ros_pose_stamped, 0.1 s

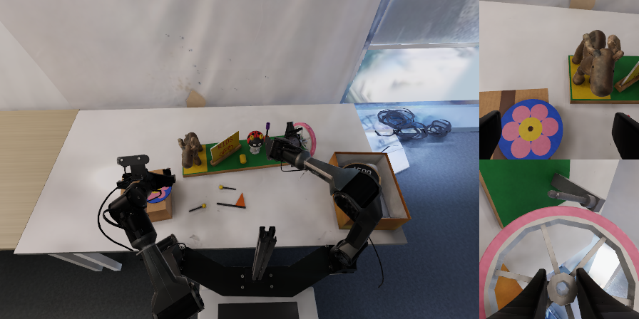R 385 -165 196, 61 -43 -66, 76 11 63, 23. L 200 328 288, 76 8 -64, 10 -99 0, 90. Camera -196 46 966, 55 1 -84, 0 -100 -1
right_pose: {position: {x: 0.3854, y: -0.1655, z: 0.1956}, orientation: {x: 0.662, y: 0.628, z: 0.083, w: 0.401}}
right_gripper: {position: 0.0233}
left_pose: {position: {x: 0.2003, y: 0.3277, z: 0.2878}, orientation: {x: -0.905, y: -0.046, z: -0.422, w: 0.020}}
left_gripper: {position: 0.0900}

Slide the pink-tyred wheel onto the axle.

right_pose: {position: {x: 0.3722, y: -0.1320, z: 0.1794}, orientation: {x: 0.520, y: 0.724, z: 0.057, w: 0.448}}
right_gripper: {position: 0.0000}
left_pose: {position: {x: 0.1936, y: 0.3344, z: 0.2847}, orientation: {x: -0.902, y: -0.065, z: -0.425, w: 0.030}}
left_gripper: {position: 0.0913}
